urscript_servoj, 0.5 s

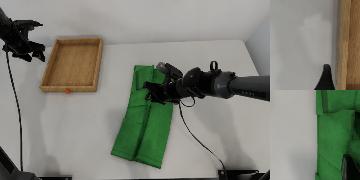R joints 34 104 -49 60 21 -7, 297 -36 63, 22 52 -83, -20 -81 -56, 12. L joints 14 126 -109 -2 67 17, 474 411 110, 15 -1 -99, -3 -100 0, 49. Camera 17 6 621, 49 2 -87, -3 -100 -4
servoj([0.5895, 1.8222, -0.8531, 1.0553, 0.3746, -0.1178]) # right
rq_move(225) # right
servoj([0.2508, 2.2024, -1.9105, -0.0306, 1.1671, 0.2925]) # left
rq_move(129) # left

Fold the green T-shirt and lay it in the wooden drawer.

servoj([0.5959, 1.8568, -0.8441, 1.3136, 0.3255, -0.3878]) # right
rq_move(255) # right
rq_move(127) # left
